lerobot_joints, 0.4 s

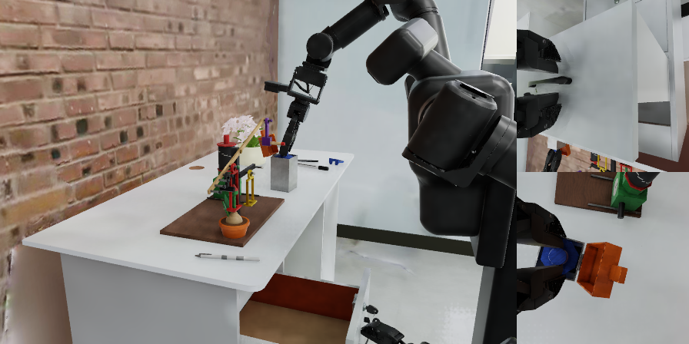R joints 10 -155 1 -113 -156 35 -4, 440 -312 126, 31 3 -95, 10 -99 0, 26. L joints 60 7 5 -101 73 21 -53, 109 139 -179, 86 -49 -13, 12 -6 99, 29. Camera 55 958 423, 34 -90 -27, -94 -35 0
{"right_j1.pos": 10.5, "right_j2.pos": -155.2, "right_j3.pos": 1.4, "right_j4.pos": -112.8, "right_j5.pos": -156.1, "right_j6.pos": 35.0, "right_j7.pos": -3.9, "right_grip.pos": 31, "left_j1.pos": 60.0, "left_j2.pos": 7.4, "left_j3.pos": 5.5, "left_j4.pos": -100.8, "left_j5.pos": 73.0, "left_j6.pos": 20.8, "left_j7.pos": -52.6, "left_grip.pos": 35}

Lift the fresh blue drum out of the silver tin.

{"right_j1.pos": 8.8, "right_j2.pos": -156.0, "right_j3.pos": 1.2, "right_j4.pos": -111.3, "right_j5.pos": -156.5, "right_j6.pos": 38.1, "right_j7.pos": -3.1, "right_grip.pos": 0, "left_j1.pos": 60.1, "left_j2.pos": 7.5, "left_j3.pos": 5.6, "left_j4.pos": -100.7, "left_j5.pos": 73.0, "left_j6.pos": 20.8, "left_j7.pos": -52.4, "left_grip.pos": 36}
